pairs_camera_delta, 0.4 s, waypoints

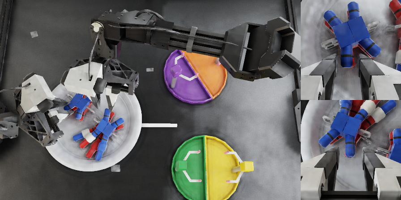R -110 15 750, -7 78 63, -96 -22 16, 27. L -211 21 791, 54 -13 83, 55 80 -24, 23. Camera 802, 0 -28 -96

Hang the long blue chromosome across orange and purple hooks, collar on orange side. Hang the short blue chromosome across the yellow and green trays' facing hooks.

R: position x=+1 y=+3 z=+10 rotation rx=+0.3 ry=+1.0 rz=-0.2 grip=-1 | L: position x=-1 y=+0 z=+0 rotation rx=+0.2 ry=-0.1 rz=-0.3 grip=-1
